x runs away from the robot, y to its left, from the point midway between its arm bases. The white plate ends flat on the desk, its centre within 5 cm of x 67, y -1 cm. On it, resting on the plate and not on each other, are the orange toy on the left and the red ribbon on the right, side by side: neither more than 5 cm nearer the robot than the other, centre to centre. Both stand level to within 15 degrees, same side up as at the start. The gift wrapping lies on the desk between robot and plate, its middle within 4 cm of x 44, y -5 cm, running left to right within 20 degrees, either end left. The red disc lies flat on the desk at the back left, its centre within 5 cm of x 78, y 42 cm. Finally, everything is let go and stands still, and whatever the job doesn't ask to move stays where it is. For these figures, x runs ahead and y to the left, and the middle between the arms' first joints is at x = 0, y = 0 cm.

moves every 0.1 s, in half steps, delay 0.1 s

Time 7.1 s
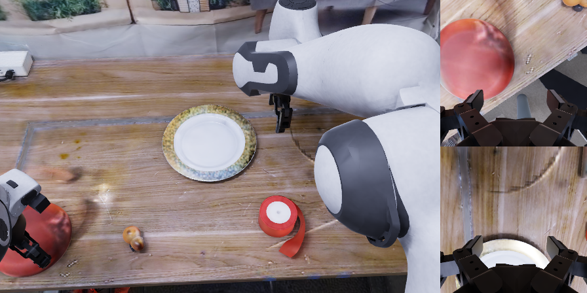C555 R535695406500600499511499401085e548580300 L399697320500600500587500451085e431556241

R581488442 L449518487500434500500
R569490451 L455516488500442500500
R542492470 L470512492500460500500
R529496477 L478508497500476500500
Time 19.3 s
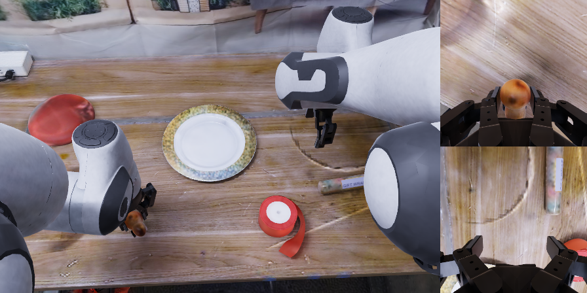C555 R554691393500600499511499401085e555570290 L449708346500600501583500556038e440563268

L560510623498530500490
L560508623498530500490
L556500623498528498490
L556498623498528500490
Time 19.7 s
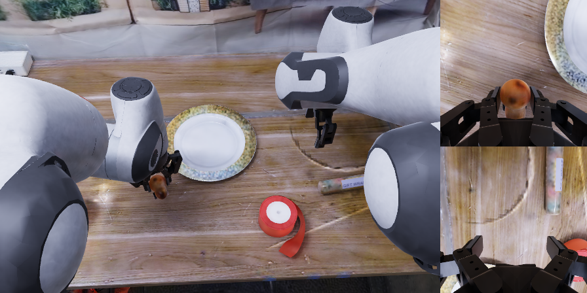C555 R554691393500600499511499401085e555570290 L461708370500600501593500537038e444571282

L558504625498530500490
L558504623498530500490
L550502609498526500490
L543500598500522500490
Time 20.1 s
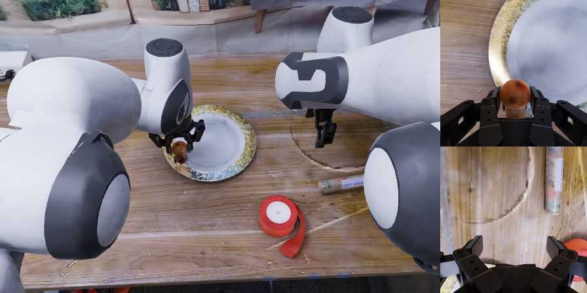C555 R554691393500600499511499401085e555570290 L473708395500600500599500516038e449584296

L531502566500516500490
L522502545498510500490
L509500518
L504498508
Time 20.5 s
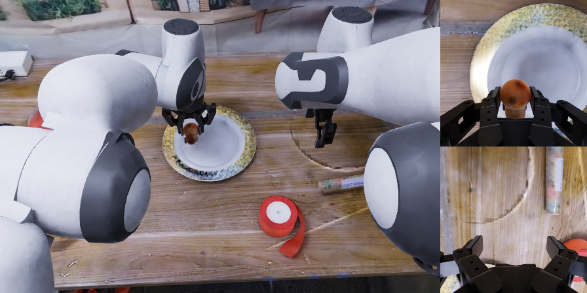C555 R554691393500600499511499401085e555570290 L478709408499600500600501506038e451594304

hold
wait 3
L500516500
L498530500
L498544502
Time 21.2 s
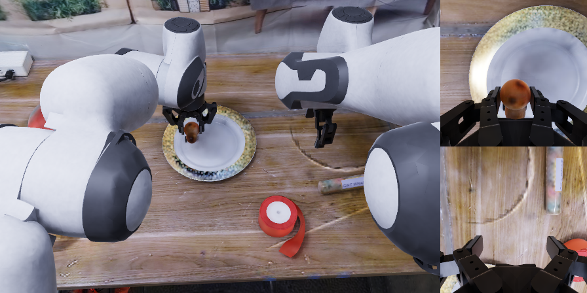C555 R554691393500600499511499401085e555570290 L478710408499600499600501506038e451595305

L498544504
L500530506
L500520504
L500508504500500498518
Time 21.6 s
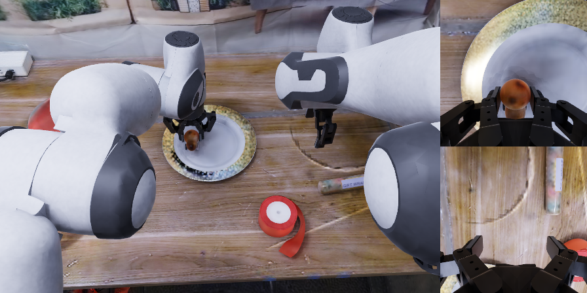C555 R554691393500600499511499401085e555570290 L478718408499600500600501506038e451599307

L500502502500500498518
L502500502500500500518
L502500500500500500511
hold
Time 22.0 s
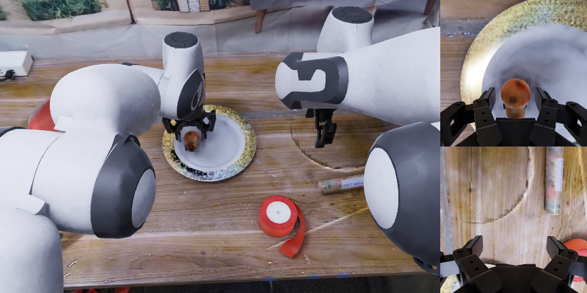C555 R554691393500600499511499401085e555570290 L478718408500600500600500505055e451599307

hold
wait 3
R491504486 L500482500
R479508471 L500464500
R457516440 L498426500
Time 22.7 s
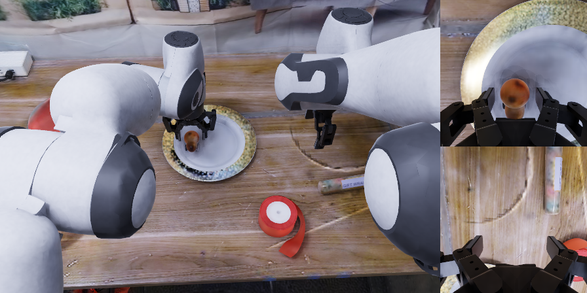C555 R553692392500600499511499401085e554570289 L478716409500600500600500506056e451598306

R442520421 L494404498
R433524404 L466414494
R431524400 L440436491
R431524400502504498500 L402472491
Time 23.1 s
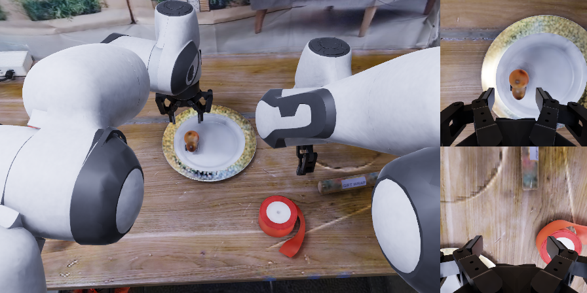C555 R540696375499600499511499401085e553565280 L474698409499600500600501506056e449590301

R433524402 L384484492
R440522417 L376490492
R452518429 L380492492
R468512454 L384490492
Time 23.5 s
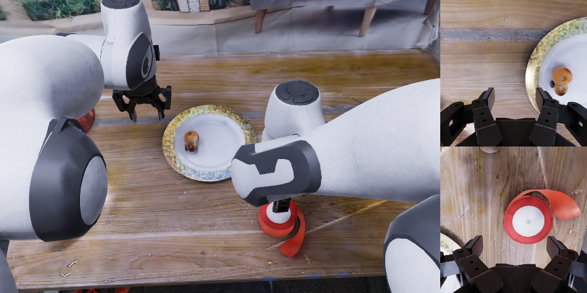C555 R526701355500600499510499400085e551562272 L449695407499600500600501506056e440584298

R478508467 L382490492
R491502488 L398490493
L414492494
R502498504 L448496497
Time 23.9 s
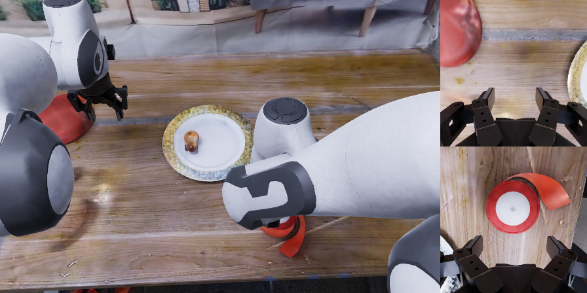C555 R522703349500600500509500400085e550561270 L425693406500600500600500506056e433582297

L464496498
L486498499
hold
hold
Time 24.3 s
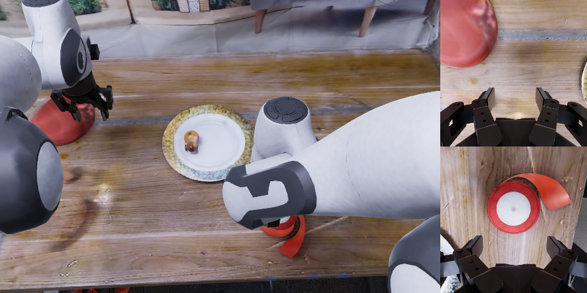C555 R522703350500600500509500400085e550561269 L418692405500600500600500506056e430582296

hold
hold
hold
R498516500
R498530502
